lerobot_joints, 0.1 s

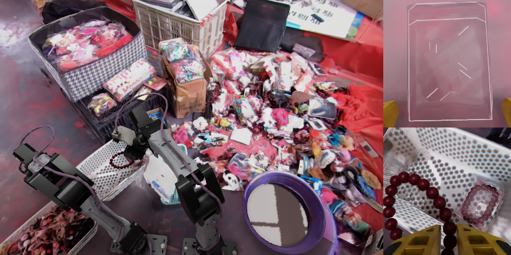R joints 40 104 90 -50 -26 -33, 287 202 175, 2 59 -81, 98 -17 -9, 13. L joints 62 121 81 -21 -1 -2, 233 574 29, 21 45 -87, 90 -44 0, 94. Camera -100 -50 936, 57 3 -82, 9 -100 2
{"right_j1.pos": 39.6, "right_j2.pos": 104.1, "right_j3.pos": 89.7, "right_j4.pos": -49.7, "right_j5.pos": -26.2, "right_j6.pos": -32.9, "right_grip.pos": 14, "left_j1.pos": 62.0, "left_j2.pos": 120.8, "left_j3.pos": 81.3, "left_j4.pos": -20.6, "left_j5.pos": -1.2, "left_j6.pos": -1.7, "left_grip.pos": 99}

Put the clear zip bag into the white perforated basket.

{"right_j1.pos": 39.6, "right_j2.pos": 104.1, "right_j3.pos": 89.7, "right_j4.pos": -49.7, "right_j5.pos": -26.2, "right_j6.pos": -32.9, "right_grip.pos": 8, "left_j1.pos": 62.1, "left_j2.pos": 121.7, "left_j3.pos": 81.1, "left_j4.pos": -19.3, "left_j5.pos": -1.2, "left_j6.pos": -2.1, "left_grip.pos": 100}
